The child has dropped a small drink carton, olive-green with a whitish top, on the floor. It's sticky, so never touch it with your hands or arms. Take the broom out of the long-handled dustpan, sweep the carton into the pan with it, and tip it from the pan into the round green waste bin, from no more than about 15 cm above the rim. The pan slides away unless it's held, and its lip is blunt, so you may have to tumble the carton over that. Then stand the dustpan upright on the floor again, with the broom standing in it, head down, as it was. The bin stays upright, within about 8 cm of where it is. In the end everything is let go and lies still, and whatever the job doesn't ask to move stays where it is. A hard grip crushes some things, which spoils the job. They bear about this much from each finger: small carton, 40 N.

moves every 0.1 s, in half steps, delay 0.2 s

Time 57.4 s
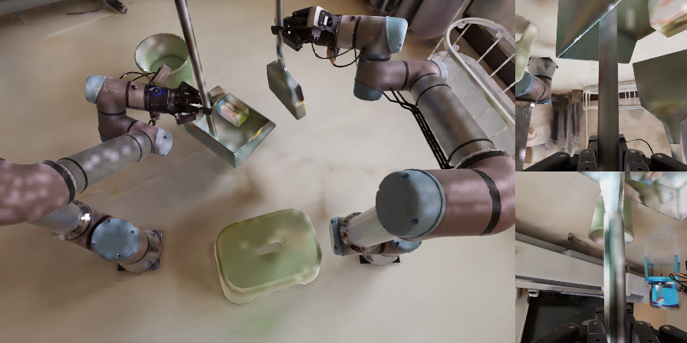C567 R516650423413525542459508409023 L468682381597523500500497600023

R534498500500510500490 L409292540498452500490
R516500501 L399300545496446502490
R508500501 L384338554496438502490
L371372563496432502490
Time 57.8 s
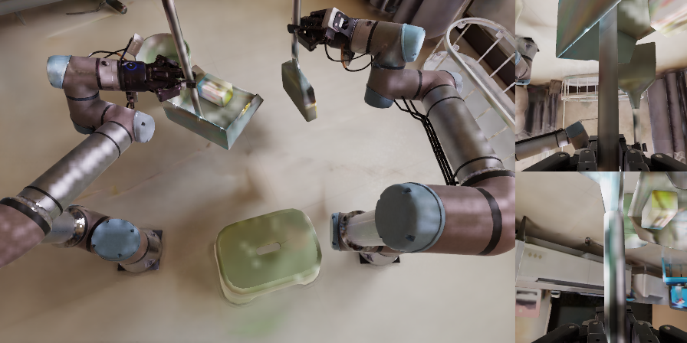C567 R525649423417525550450508414023 L459657386596524517483499599023

L367418567496430502490
L365452569496430502490
L381476562496440500490
L398488553496448500490
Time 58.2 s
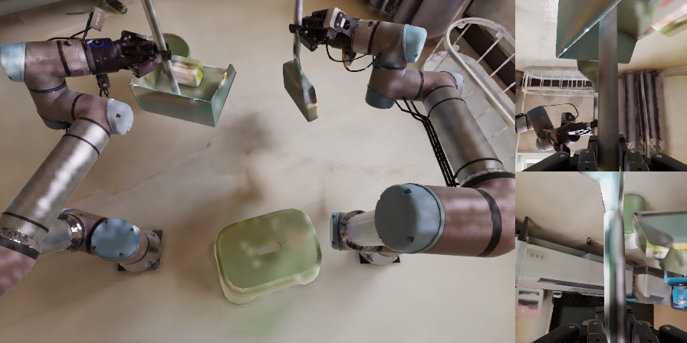C567 R526649423418525551449508414023 L445642393587526541457500590023

L429494535498464500490
L454496521500478500490
L475496510500488500490
L488496503
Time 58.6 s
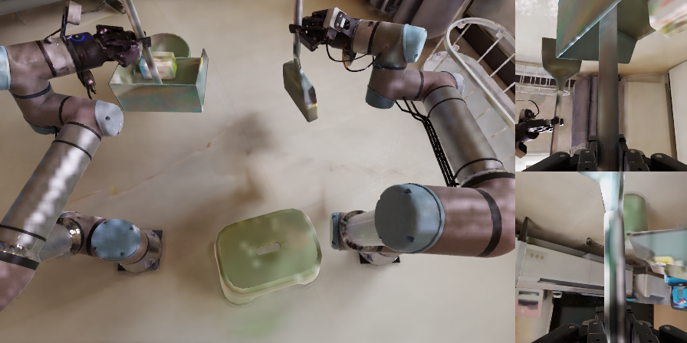C567 R526649423418525551449508414023 L432640400576527559438502579023

L494496500
L496496498
L498498498
hold
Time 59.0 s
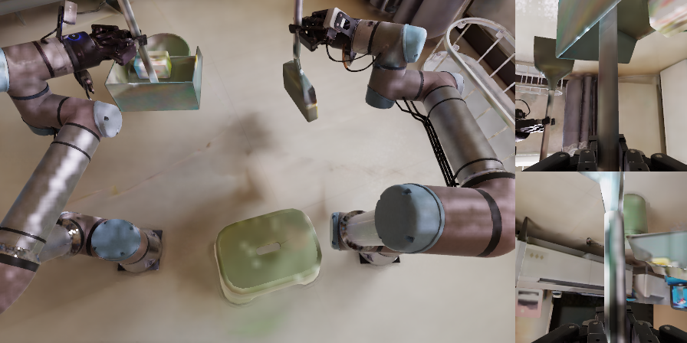C567 R526649423418525551450508414023 L430640401574527562435502576023

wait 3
L497486518492500499490
L491474538484500499490
L487454571472500498490
L483440599462500497490
L484438611458500497490
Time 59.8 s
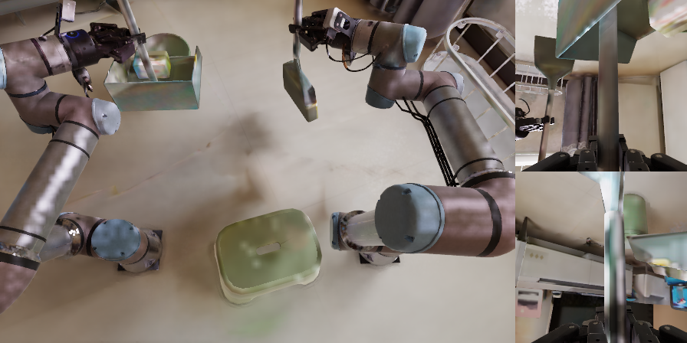C567 R526649423418525551450508414023 L429638403574528561435504576023

L488442613456500497490
L491450608460500497490
L493458602462500497490
L493464598464500498490
